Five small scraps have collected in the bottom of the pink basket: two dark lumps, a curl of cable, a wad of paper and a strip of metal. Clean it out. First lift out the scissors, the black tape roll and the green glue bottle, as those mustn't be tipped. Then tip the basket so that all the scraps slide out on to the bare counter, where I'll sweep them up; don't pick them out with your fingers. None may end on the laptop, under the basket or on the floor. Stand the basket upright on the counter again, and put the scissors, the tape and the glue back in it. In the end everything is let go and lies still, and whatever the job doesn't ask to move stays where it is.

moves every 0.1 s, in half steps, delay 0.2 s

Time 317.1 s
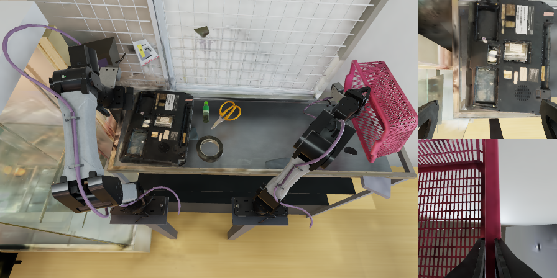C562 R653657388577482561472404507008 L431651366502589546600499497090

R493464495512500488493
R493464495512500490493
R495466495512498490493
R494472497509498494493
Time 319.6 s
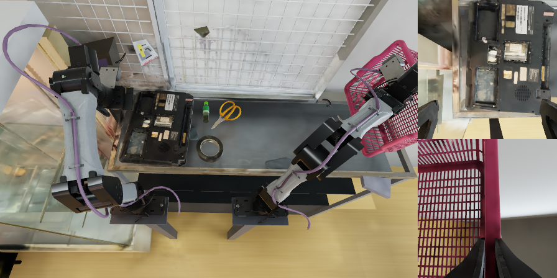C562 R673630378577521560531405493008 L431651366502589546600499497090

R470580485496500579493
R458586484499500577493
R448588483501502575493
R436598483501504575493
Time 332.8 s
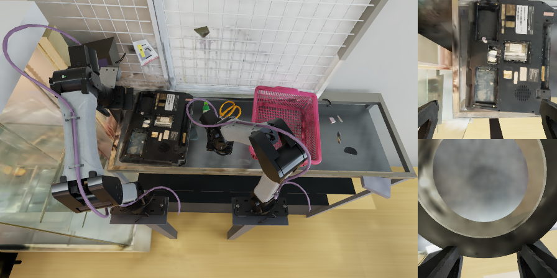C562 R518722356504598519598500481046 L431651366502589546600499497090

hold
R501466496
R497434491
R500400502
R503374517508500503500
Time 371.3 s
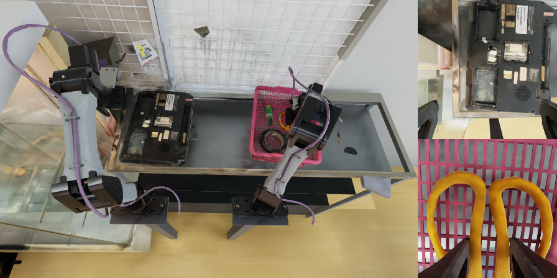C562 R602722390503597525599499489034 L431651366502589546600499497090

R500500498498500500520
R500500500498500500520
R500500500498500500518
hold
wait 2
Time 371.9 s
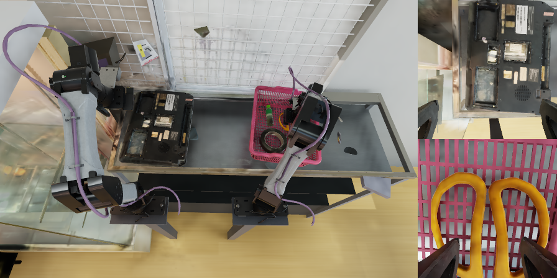C562 R602722390503597525599499489053 L431651366502589546600499497090

R502468498
R502436500
R507398495
R511374486
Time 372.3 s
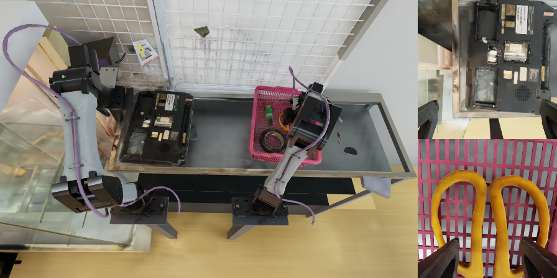C562 R602720390503597524599499489053 L431651366502589546600499497090

R516372466502500500500
R519382449502502502500
R522394433501502504500
R522396433505502505500
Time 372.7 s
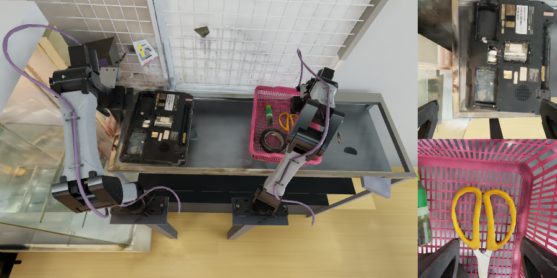C562 R605698389507595529599496489053 L431651366502589546600499497090

R516394434507502505500
R513392435511500506500
R511392437511500504500
R511394437513500504500
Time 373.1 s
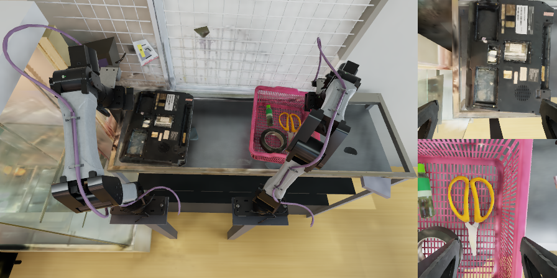C562 R610679380509594534599496485053 L431651366502589546600499497090

R506404442511498506500
R505414446511498506500
R498450465505496507500
R489484482501496508500
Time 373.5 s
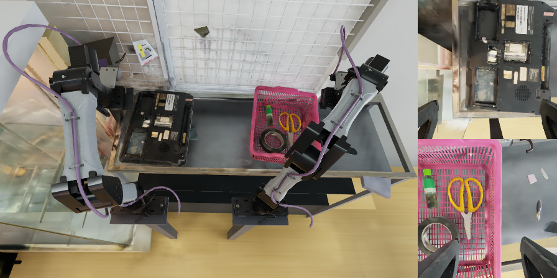C562 R615661371512590541598495482053 L431651366502589546600499497090

R487506494498496510500
R492510501501496508500
R495508503501496506500
R497506506501498504500
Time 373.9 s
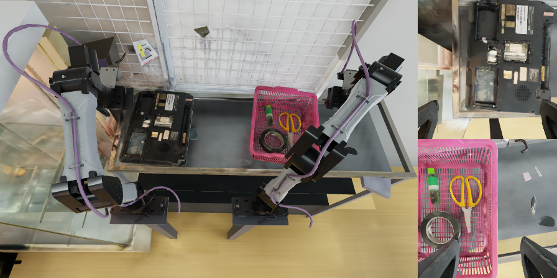C562 R614658368510590541598497482053 L431651366502589546600499497090

R497506504
R499506504
R502506502
R502506502
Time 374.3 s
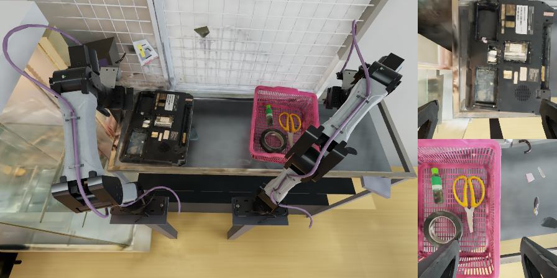C562 R613658368509590542599498483053 L431651366502589546600499497090

R502508502
R502508502
R502506500
R504506501
R504506501
R502506502
R502504500
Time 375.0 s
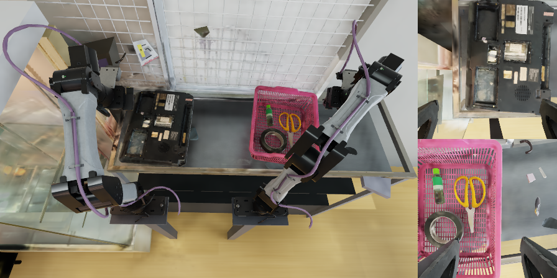C562 R613658368508590542599499484053 L431651366502589546600499497090

hold
R504498501
hold
hold
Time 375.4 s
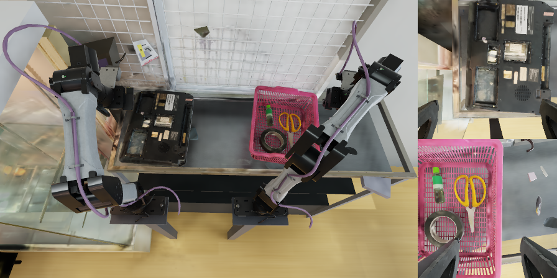C562 R613659368508590542599499484053 L431651366502589546600499497090

hold
hold
hold
hold
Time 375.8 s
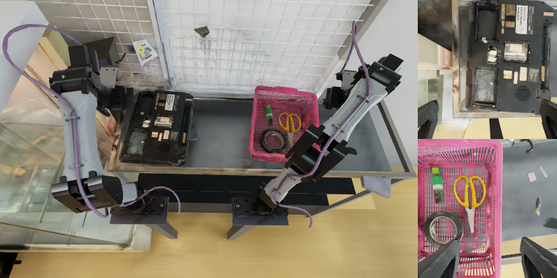C562 R613659369508590542599499484053 L431651366502589546600499497090

hold
hold
hold
hold
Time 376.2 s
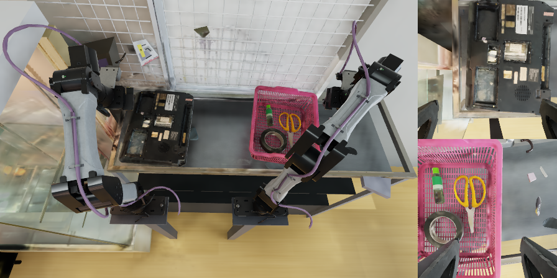C562 R613659369508590542599499484053 L431651366502589546600499497090

hold
hold
hold
hold
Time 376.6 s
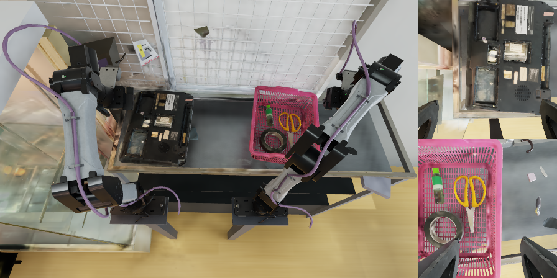C562 R613659369508590542599499484053 L431651366502589546600499497090

done
